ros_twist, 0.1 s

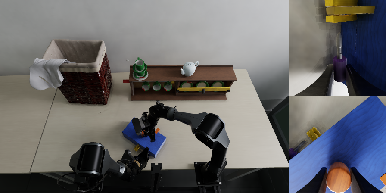R 203 20 96, -9 33 -94, 97 24 -1, 29. L 94 14 25, 52 -39 -76, 61 -45 65, 15. Camera -158 4 998, 55 0 -83, -3 -100 -3

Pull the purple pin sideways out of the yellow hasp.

right_twist: {linear: {x: 0.000, y: 0.000, z: 0.000}, angular: {x: 0.00, y: 0.00, z: 0.00}}
right_gripper: {position: 0.020}
left_twist: {linear: {x: -0.006, y: 0.056, z: 0.074}, angular: {x: 0.21, y: 0.00, z: -0.75}}
left_gripper: {position: 0.000}
